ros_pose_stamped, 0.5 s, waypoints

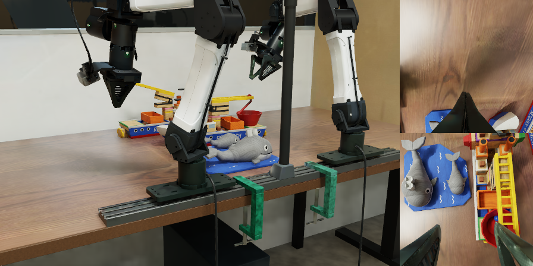R 340 -167 228, 3 56 -82, 99 -10 -3, 56. L 200 353 206, 18 9 -98, 98 11 19, 0. Camera -784 651 379, 86 -46 -24, -47 -88 0
right_pose: {position: {x: 0.3397, y: -0.1670, z: 0.2283}, orientation: {x: -0.710, y: -0.639, z: -0.208, w: 0.211}}
right_gripper: {position: 0.0559}
left_pose: {position: {x: 0.2000, y: 0.3527, z: 0.2060}, orientation: {x: 0.662, y: 0.743, z: 0.094, w: 0.040}}
left_gripper: {position: 0.0000}

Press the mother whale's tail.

right_pose: {position: {x: 0.3354, y: -0.1714, z: 0.2289}, orientation: {x: -0.714, y: -0.634, z: -0.208, w: 0.211}}
right_gripper: {position: 0.0561}
